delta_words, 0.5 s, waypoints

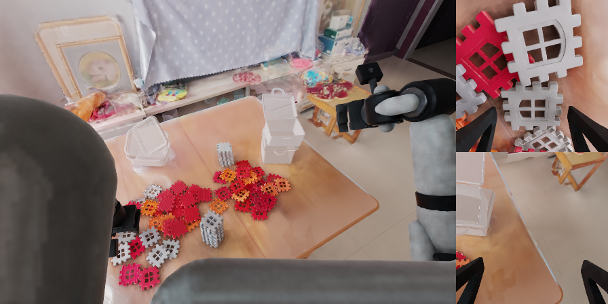R 340 362 477, 14 68 72, 98 -21 1, 89. L -311 663 301, 0 100 -1, -99 0 -15, 66. Base. Camera 681, 0 72 69, 100 0 0

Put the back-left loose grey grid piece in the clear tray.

R right 0 L down 5 away 1 tipaway 0 close 20 B500500500
